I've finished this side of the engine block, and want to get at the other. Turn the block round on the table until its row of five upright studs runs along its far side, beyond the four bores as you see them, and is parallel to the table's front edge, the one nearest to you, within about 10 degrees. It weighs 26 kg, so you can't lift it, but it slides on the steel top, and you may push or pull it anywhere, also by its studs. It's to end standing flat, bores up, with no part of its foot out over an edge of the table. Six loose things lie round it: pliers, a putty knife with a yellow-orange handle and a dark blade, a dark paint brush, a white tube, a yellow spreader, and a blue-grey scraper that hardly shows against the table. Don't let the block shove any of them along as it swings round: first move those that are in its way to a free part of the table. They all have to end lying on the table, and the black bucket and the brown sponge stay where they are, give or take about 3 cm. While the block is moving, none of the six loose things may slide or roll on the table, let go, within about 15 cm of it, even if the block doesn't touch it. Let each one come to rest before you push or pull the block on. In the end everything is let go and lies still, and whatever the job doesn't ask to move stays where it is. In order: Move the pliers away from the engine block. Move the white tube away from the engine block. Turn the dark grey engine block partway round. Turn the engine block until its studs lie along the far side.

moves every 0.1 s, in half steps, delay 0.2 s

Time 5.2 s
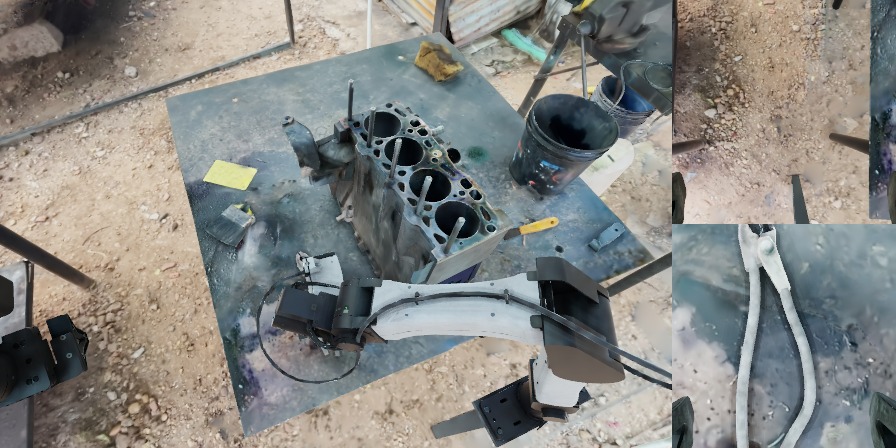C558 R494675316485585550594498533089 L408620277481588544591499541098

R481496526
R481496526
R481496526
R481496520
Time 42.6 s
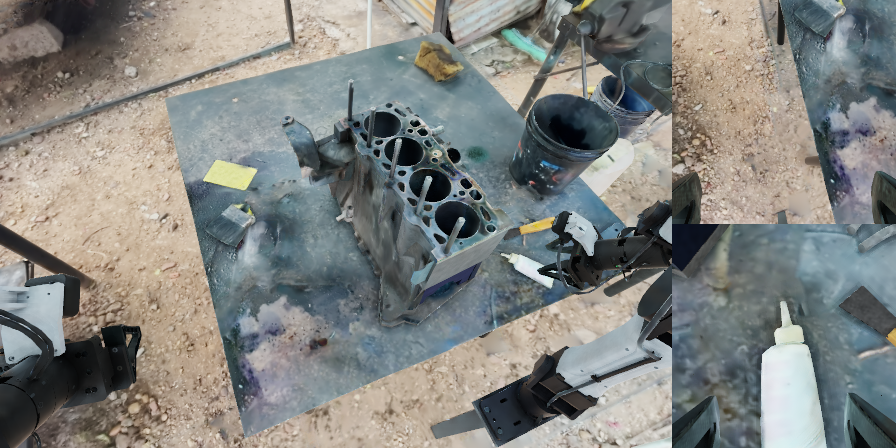C558 R609673341445578531549500587064 L429618283497575566599492513083

R482376530532514518500 L571498515517524490500
R486392529529512514500 L553500509513518490500
R486390529528512516495 L553500509511518489494
R483386526528514520495 L559500511513520492494
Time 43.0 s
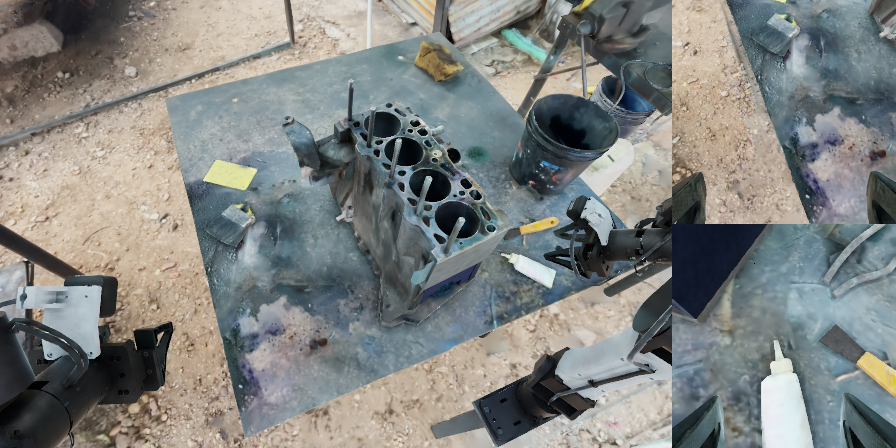C558 R606661343441570541554497584060 L439618285507569572599489500079

R479374526530516522500 L569500512515524492500
R481388522528514516500 L554500507511518491500
R480386518526514517500 L554502507511518491495
R476382515526514521500 L559500509513520492495
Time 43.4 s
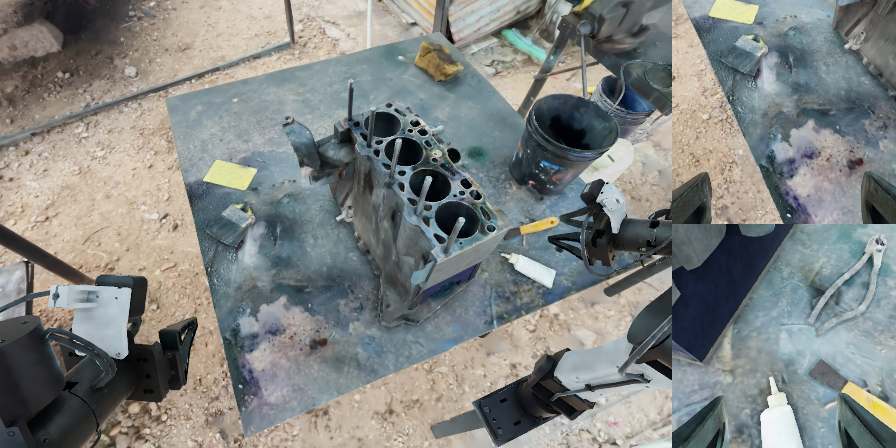C558 R604650345438561550560496580056 L447617288517562576599488488073

R472372517527514523500 L569502509515524490500
R474392513524510519500 L550502504509518491500
R467390508525510523493 L556502505509520491494
R461386505527512527493 L567500510515524492494
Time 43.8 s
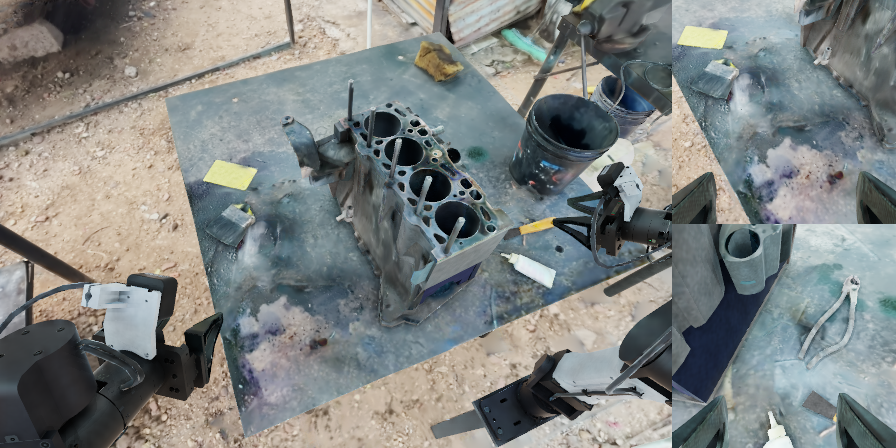C558 R601638347437551558566497575056 L456616290526555579596488476069

R458386501527512527500 L569502509515526492500
R439392488520508533500 L574504507515528492494
R430402481516502536500 L581502510517530492495
R436420480508500533500 L568504504511526493500
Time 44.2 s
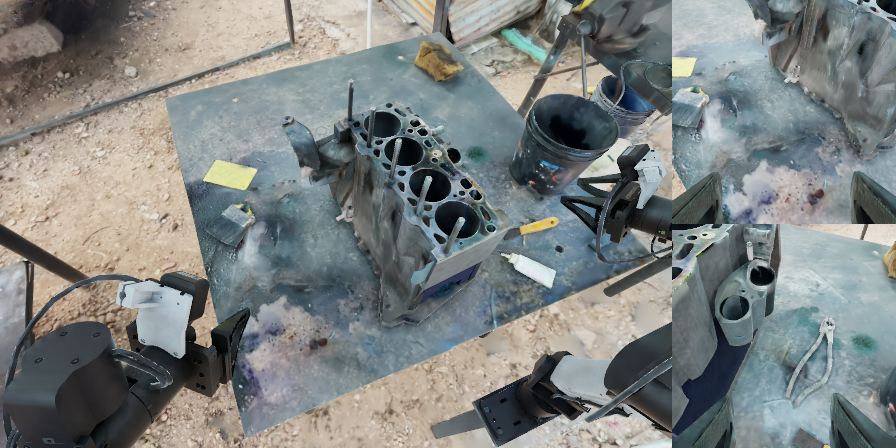C558 R598625349439538570573491568049 L466615293537545581592490463060

R427434469502490531500 L564508504509524493494
R418446462501482526500 L565506510513526494494
R415446457504478519500 L569510510513528494500
R409454451508476513500 L569516509511528495495
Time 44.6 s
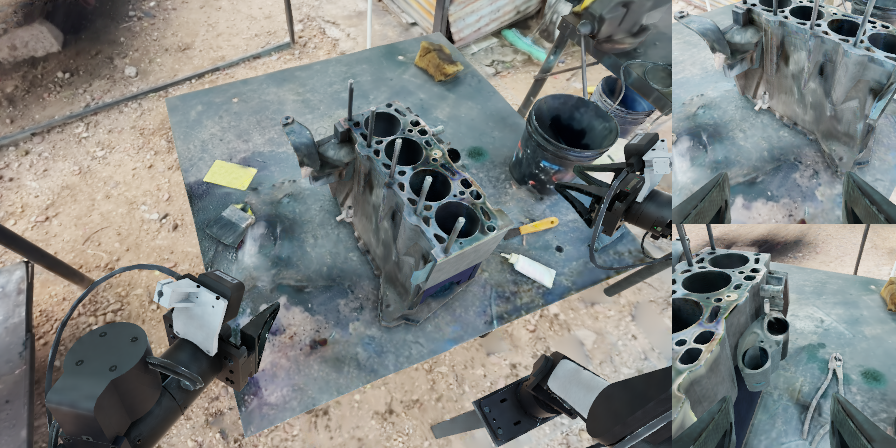C558 R589617346434528570573498569049 L477613295550535580586493450053

R408464446511476511500 L571516509512528497495
R408476442506476513500 L571516509512528497500
R413480439502474514500 L573520511508524499500
R415486437503472512500 L577522513506522501500
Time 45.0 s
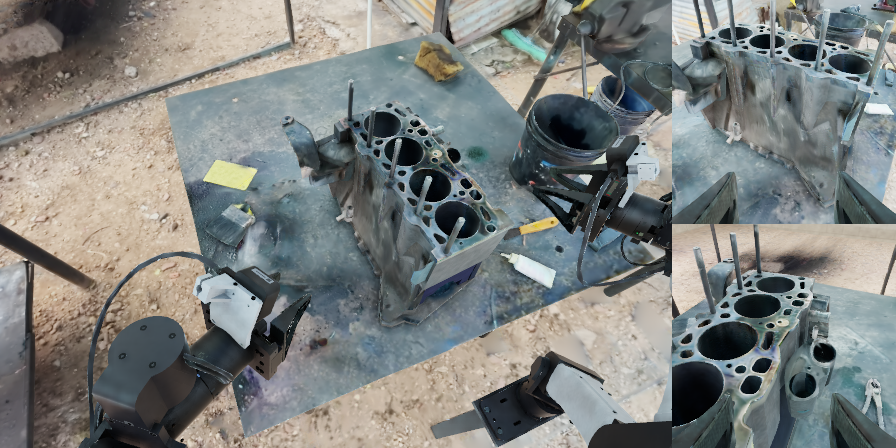C558 R576614340426521563564496577049 L488613298561525575578496438048

R426488443503474510500 L569522512504516500500
R427490439501472508500 L568524518502508502500
R427492437501468508500 L570524525
R440490444503472506500 L557522525
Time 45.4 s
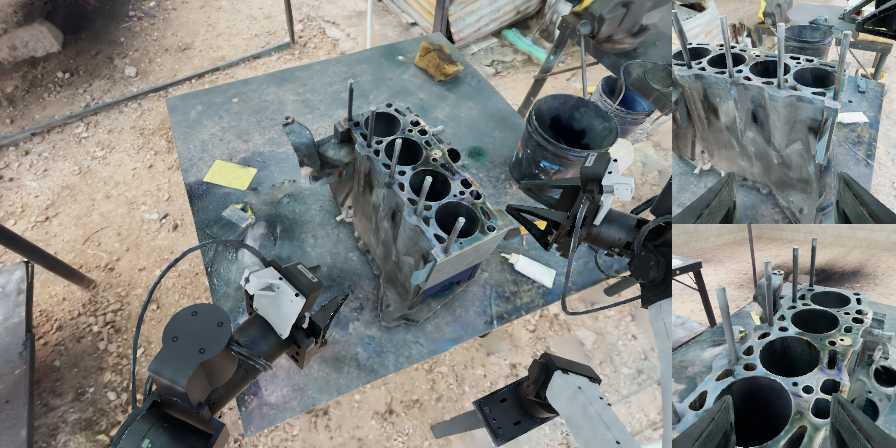C558 R564614332416517552553498585049 L500615300570521569571498429048

R443494443503470506500 L555514531500494500500
R437494436505466505500 L560498536502492498500
R443494441505468505500 L552494533502494498500
R467490460504482502500 L552498535502492498500
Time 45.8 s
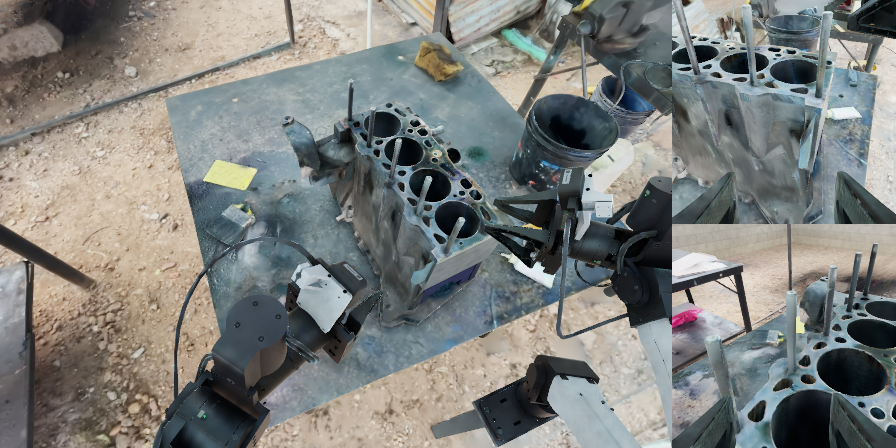C558 R554615324408515537537499593049 L512621304570524567569498428048

R487488476504492502500 L552494535504492497500
R494486483506496501500 L555494531502494496500
R496486483506498501500 L534494522502494496500
R496484483506498501500 L528490522502494496500
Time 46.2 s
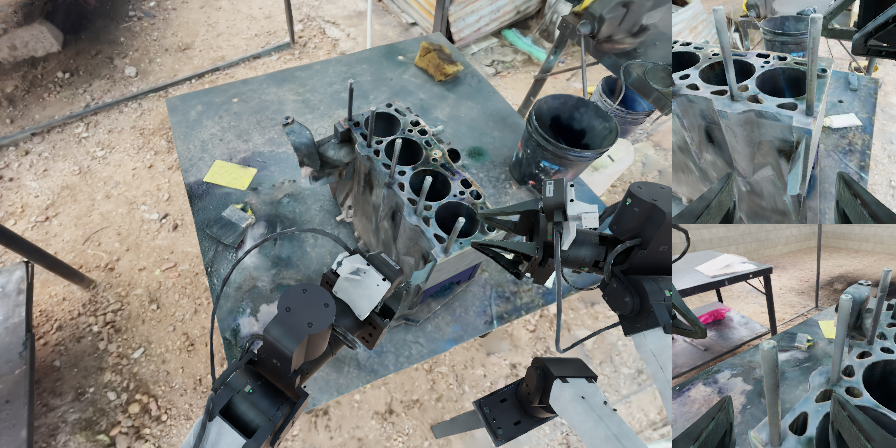C558 R550616321406514530531500595049 L522624308570525567569499428048

R496484483506498501500 L528486520503494494500
R496488487506498501500 L530488520502496496500
R497490494 L526490517
R498492498 L522488515
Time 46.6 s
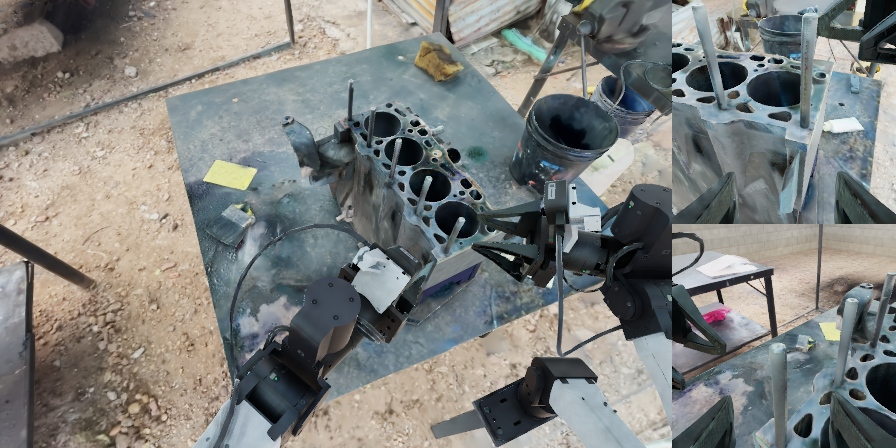C558 R550615320405513530530499595049 L526625310569525568570499429048

R500494500 L520486515503496494500
R500496500 L521488513503496494500
R500496500 L521488513
L519488512
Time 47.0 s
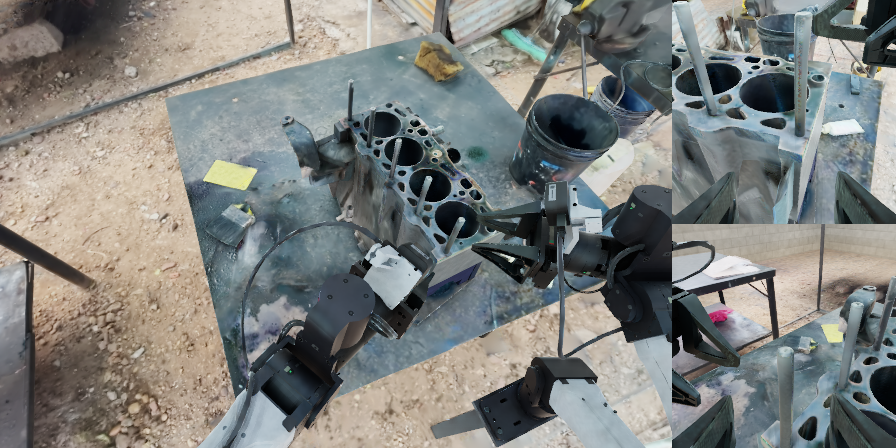C558 R550615319405513529529498596049 L529625312569525568570499429048

L515486512
L509484509
L507484507
L505484507
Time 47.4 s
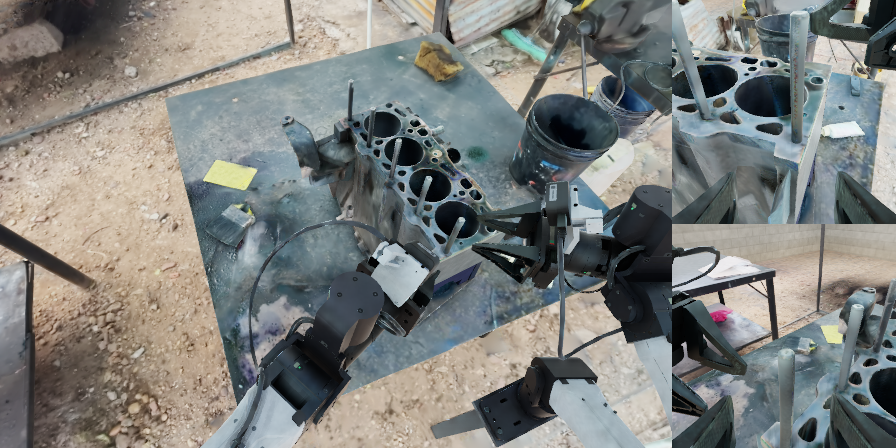C558 R550614319405512529529498596049 L531626313569525568571499429048

L507484505
L505484505
L505488505
L501494504
hold
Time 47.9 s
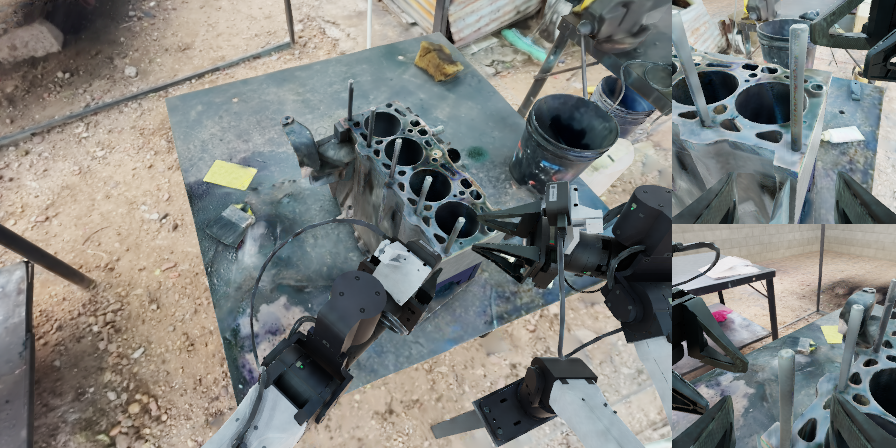C558 R550614319405512529529498596049 L531624313569523569571499430048

hold
hold
R477504505501486504500 L515504512
R457512509501472508500 L527510523
R442534515489462509500 L537518531
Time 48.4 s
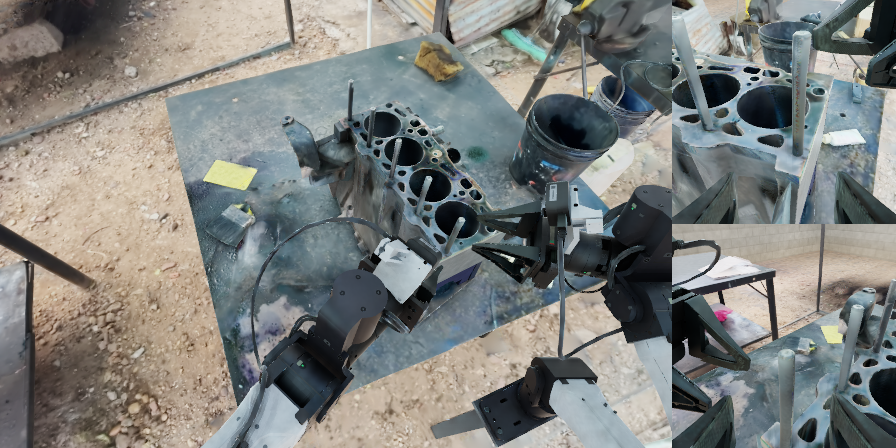C558 R549612319405510528528492596049 L532624314568522569572498430048

R444550515479460507500 L535520530
R461542507479470506500 L524512521
R480532496479482504500 L520506519
R493524491482490500500 L520504521
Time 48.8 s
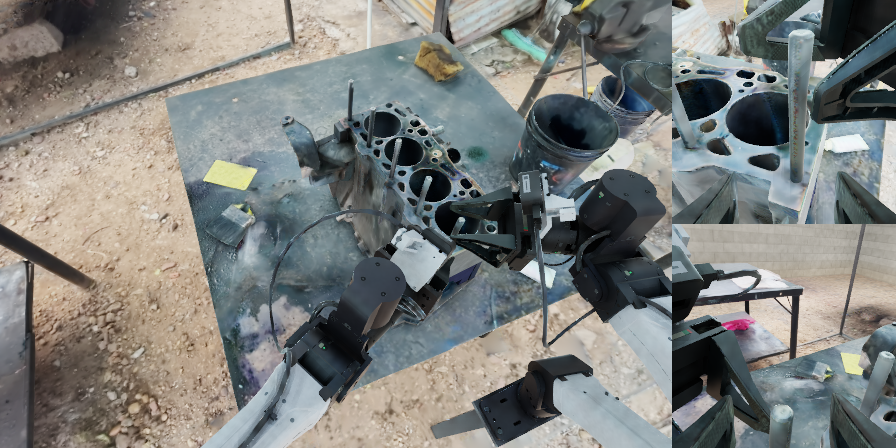C558 R540615324401506510510491599049 L538627319568523569571498430048

R497516490488492501500 L522506521
R499516492490494499500 L515510512
R499516494492494499500 L513508510
R499516494492496499500 L513504510
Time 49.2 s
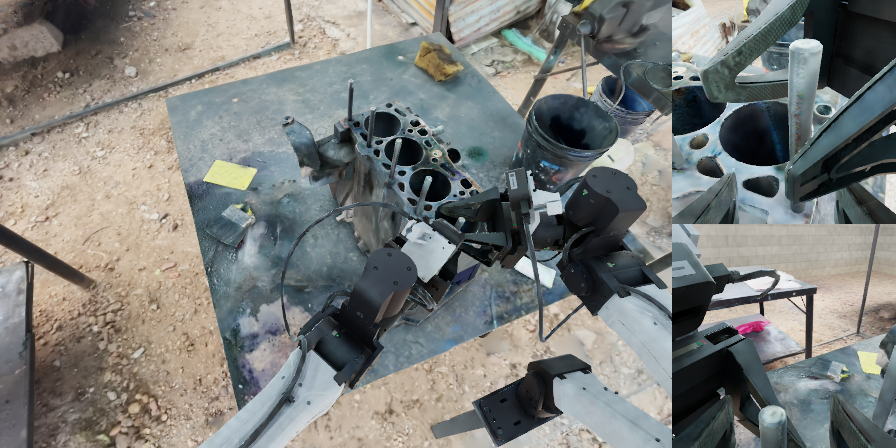C558 R539616323400505508508495600049 L541628323568523569572498430048

R500514496494496499500 L513504512
R500512496 L513508512
R500508498 L513504512
R500506500 L513500510
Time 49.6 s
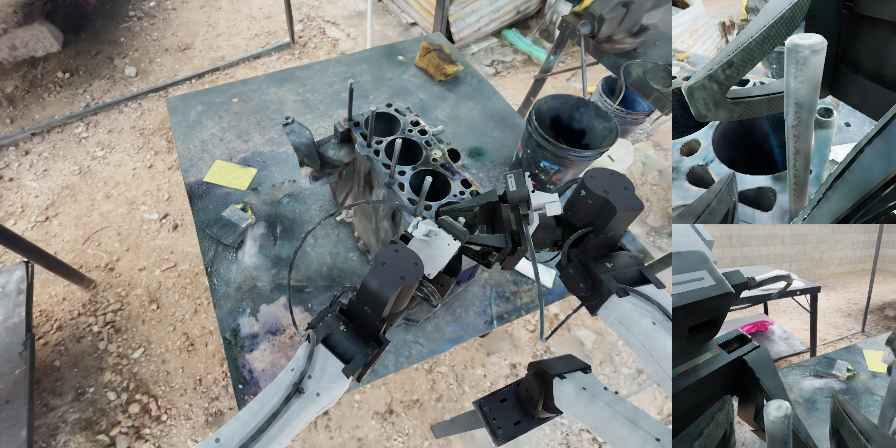C558 R539617323400506506506497600049 L543629324568523569572498430048

R500504500 L509494507
L506490503
L504486500
L502486500
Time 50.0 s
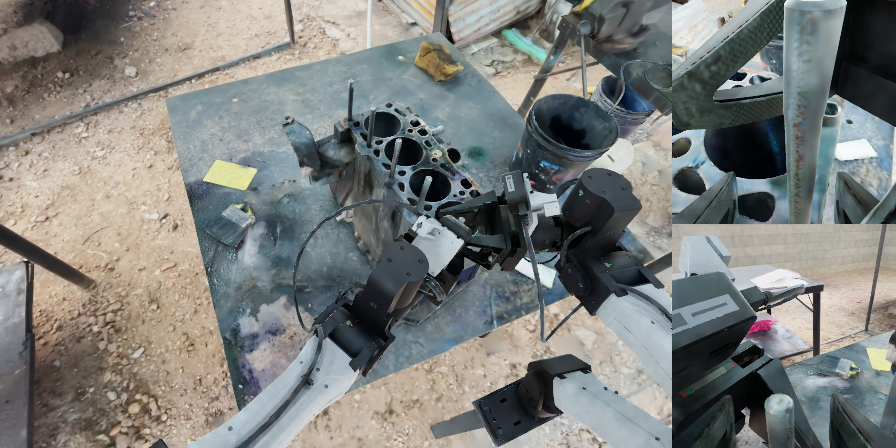C558 R539617323400506505505498600049 L544631326568524569572498430048

L502486500
L502484500
R500502500500500500460 L502486500502502498460
R500502500500500500460 L502486500502502498460
R500500500500500500474 L500494500502500500476
R500496500502500500492 L496498503502498500492
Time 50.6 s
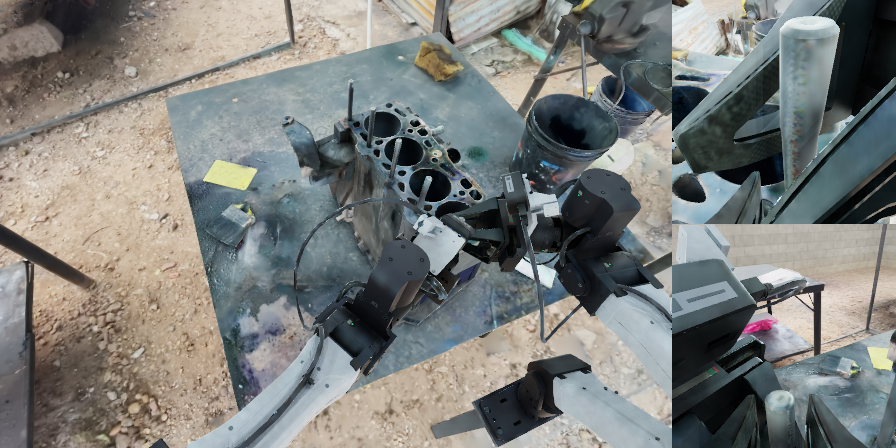C558 R539618323400506505505499600009 L546629325569523569571498429009

R500496500502500500493 L496498503502500500492
R502496500502500500493 L496500503502500502492
R500496500
R500496500
R500496500
R500496500
R500496500
R500496500
hold
R502496500
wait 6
R494490483504488502493 L497474494504500497492
R490484469508478503493 L496448487509500493492
R487476458510468503493 L492436483511500491492
R483466443513460506493 L491422479513502490492
R481464441515462506493 L489416476514502488492
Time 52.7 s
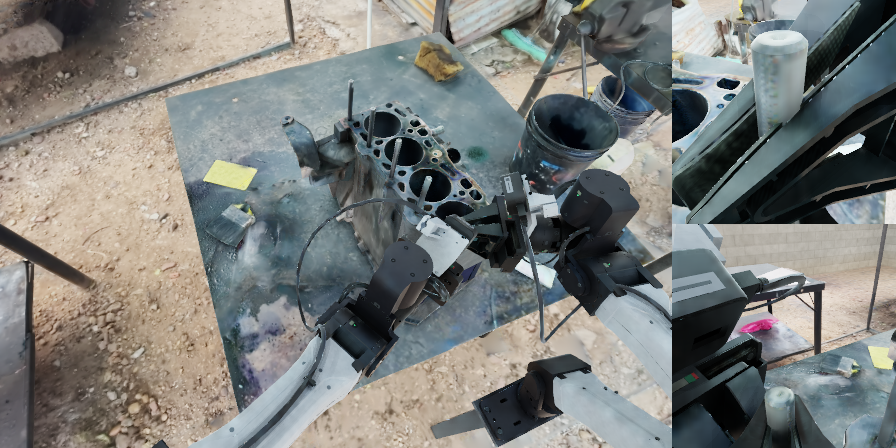C558 R539618323400506504504499600009 L546629325569523568571498429009

R479464439515464508493 L487412474514502488492
R478462437515464508493 L485410472516502488492
R478462433515466508493 L484406470516502488492
R476462433515466506493 L482406470516504486492
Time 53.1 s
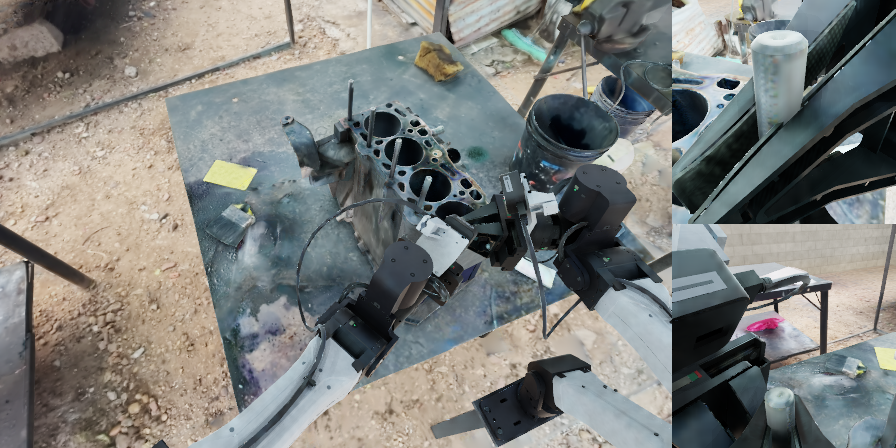C558 R539618322400506501501499600009 L546629325569523568571498429009

R474460430515466506493 L480404467516504486492
R473458428517468506493 L476402467516504486492
R471458426517468506493 L474402465516504486492
R471458426517468508493 L474400465516504486492
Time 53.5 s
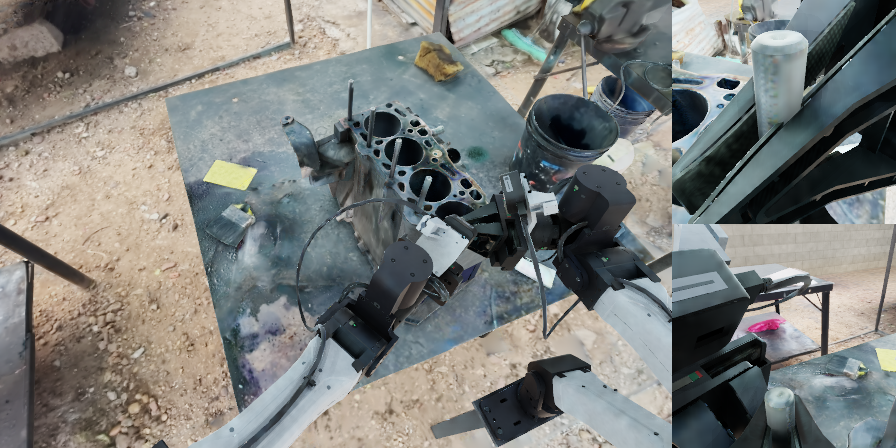C558 R538618322400506501501499600009 L546629325569523568571498429009

R471456424517466508493 L474398463518504486492
R473456424517466508493 L476398463518504486492
R475456422517468508493 L476398463518504484492
R475456422517468508493 L476398463518504484492
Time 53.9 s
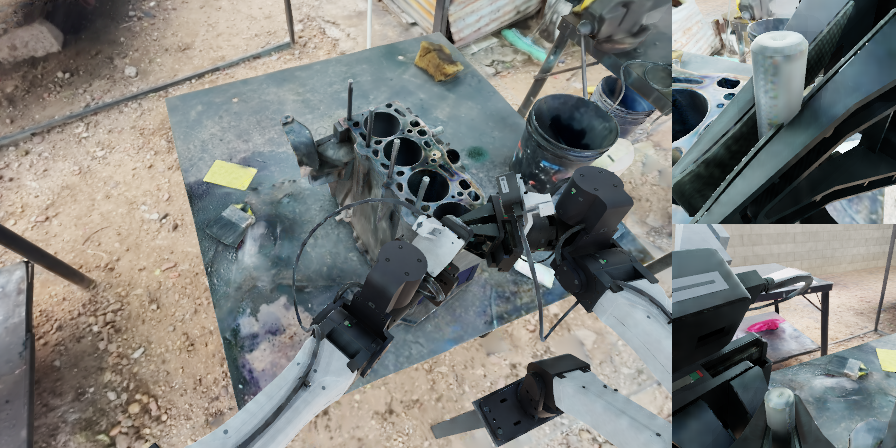C558 R537618322400506502501499600009 L544629324570524567570498428009

R475456420517468508493 L476400463518504486492
R475454420517468508493 L476400463518504486492
R475454420517468508493 L478398463518504486492
R477454421517468508493 L478398463518504484492
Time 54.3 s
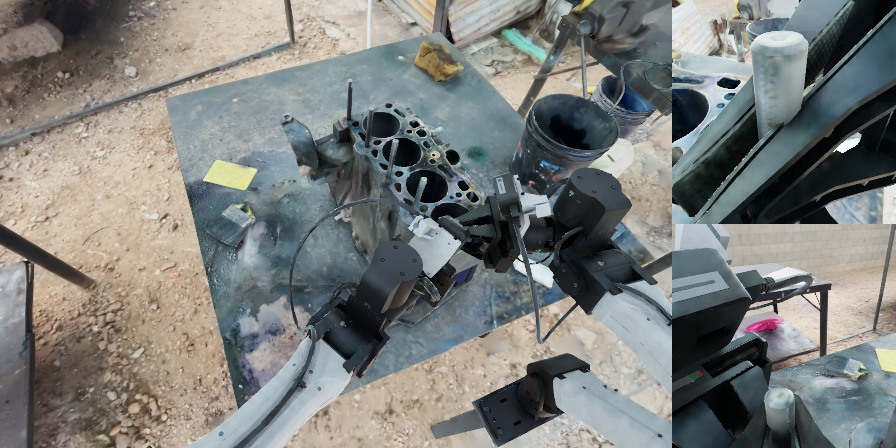C558 R536618322400506503502499600009 L543629324571524567569498428009

R477454421517468508493 L478400463518504484492
R477454421517468508493 L476400463518504486492
R477454421517468508493 L477400461518504486492
R477454421519468510493 L477400461518504486492
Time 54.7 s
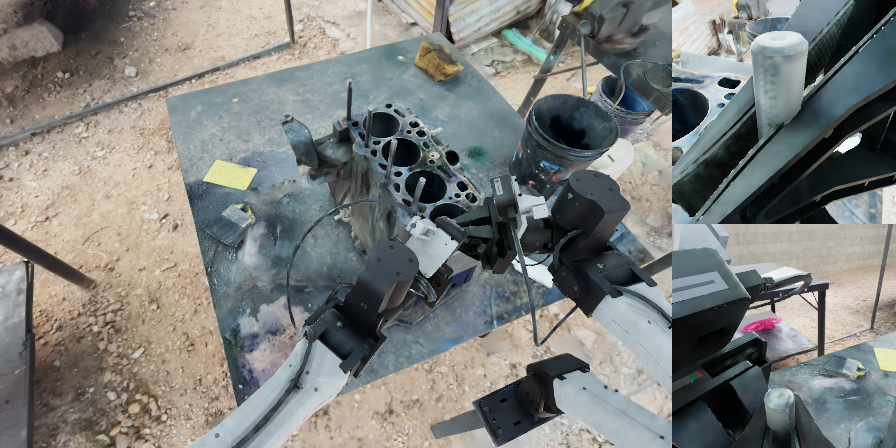C558 R535618321400507504504499600009 L542629324571524566568498427009

R477454421519468510493 L477400461518504486492
R478454419517468510493 L477402461518504486492
R478454419517468510493 L477402461518504486492
R480454419517466510493 L477402461518504486492
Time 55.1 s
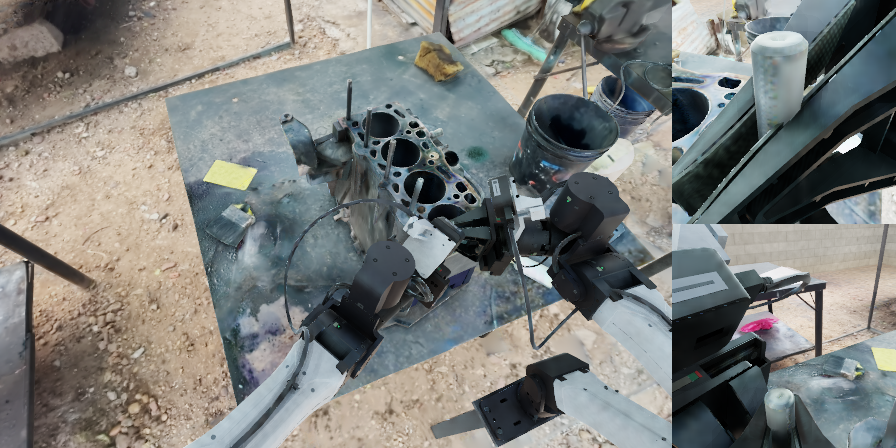C558 R534618321400507506505499600009 L542629324572524566568498427009

R480454419517466510493 L477402461518504486492
R480454419517466510493 L477402461518504486492
R478454419517466510493 L475402461518504486492
R478454419517466510493 L475402459518504486492
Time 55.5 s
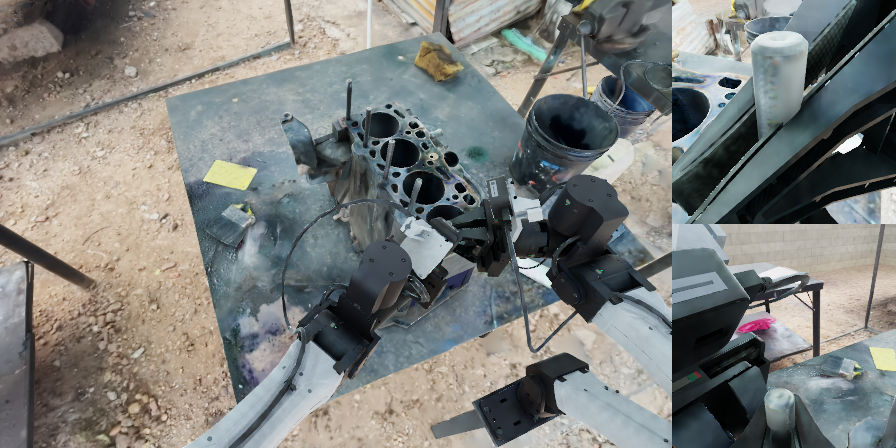C558 R534618321400507507507499600009 L541629323572524565568498426009

R478454419517466510493 L475404459518504486492
R480454417517466510493 L475404461518504486492
R480454417517466510493 L475404459518504486492
R484462430515472508493 L480420463516504488492
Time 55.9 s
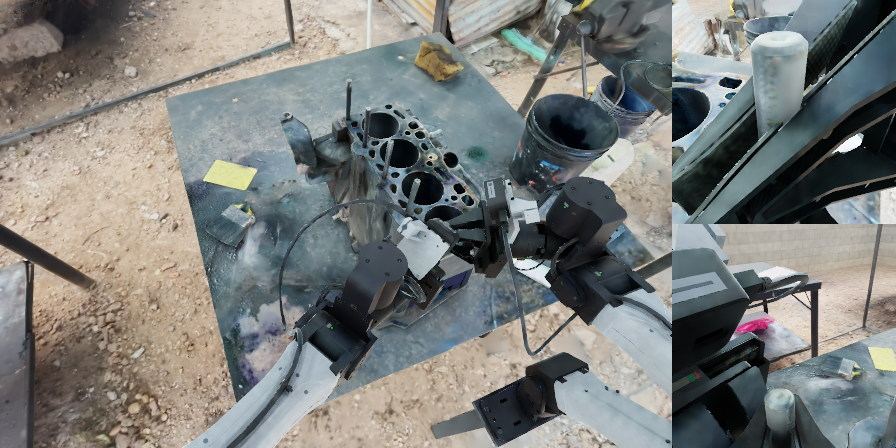C558 R533618321401507508508499600009 L540629323572524565567498426009

R489468438513476508493 L486432468513504490492
R492472447511478507493 L490442471511504491492
R491472444511478507493 L490442471511504491492
R494476451509480507493 L491450473509502493492
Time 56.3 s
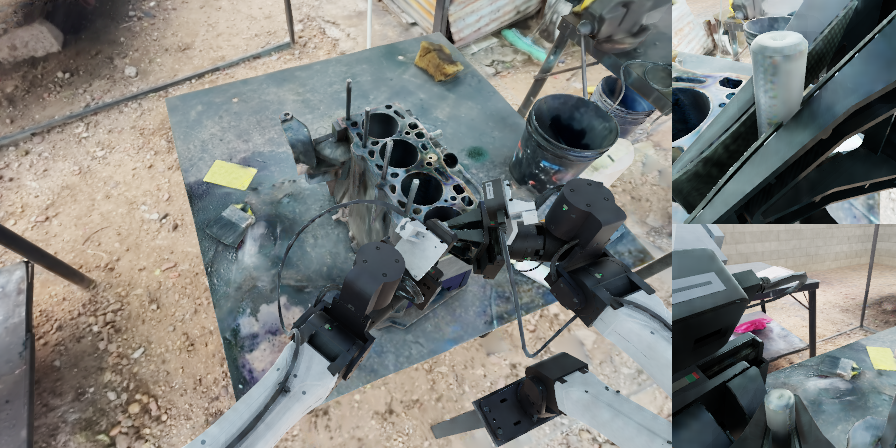C558 R532618321401507509509499600009 L540629323573524565567498426009

R495480455507482505493 L493456475509502493492
R497482459507484505493 L495460477507502495492
R500484464507486505493 L497466477507502495492
R502488466505488505493 L498472480507502495492
R504490470505490505493 L500478482504502497492
R503492472503490504493 L500480482
R503492472503490504493 L500480482
R503492472503490504493 L500480482
R503492472503490504493 L500480482
R503492472503490504493 L500480482
R503492472503490504493 L500480482
R503492472503490504493 L500480482
R503492472503490504493 L500480484
R503492472503490504493 L498482486
R503492472503490504493 L498482486
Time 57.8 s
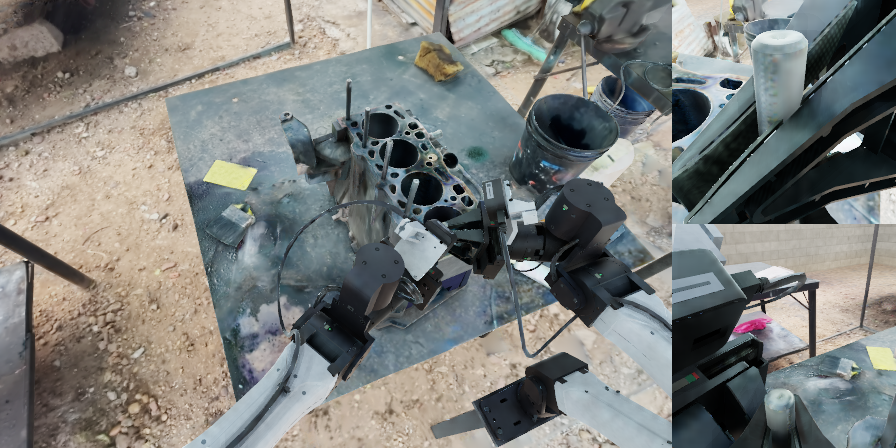C558 R532618321401507509509499600009 L540629323573523565567498426009

R503492472503490504493 L498482486
R503492472503490504493 L498482486
R503492472503490504493 L498482486
R503492472503490504493 L498482486
R503492472503490504493 L498482486
R503492472503490504493 L498482486
R503492472503490504493 L498482486
R496484469505482505493 L491460489507500495492
R488476464509476505493 L487438490509498493492
R485470456511470507493 L485426488511498491492
R482462445513464508493 L484416482513498490492
R481460441515464508493 L482410480516498488492
R479458439515466508493 L479404477516500488492
R478456437515468508493 L475402475516500488492
